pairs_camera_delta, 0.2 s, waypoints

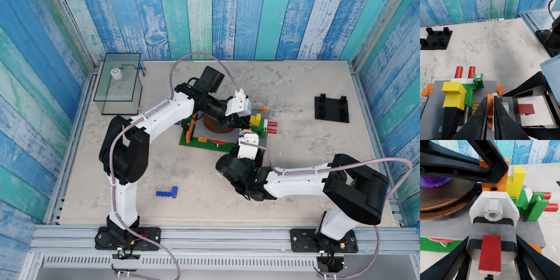R 117 16 953, 10 -63 77, 99 8 -6, 44. L 116 -49 910, 85 39 36, -18 85 -50, 6. Camera 949, -2 -49 -87

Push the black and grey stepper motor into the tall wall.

R: position x=+1 y=-1 z=+2 rotation rx=-0.5 ry=+0.2 rz=-0.3 grip=-44 | L: position x=+1 y=+4 z=+8 rotation rx=+0.4 ry=-0.4 rz=+0.3 grip=-6
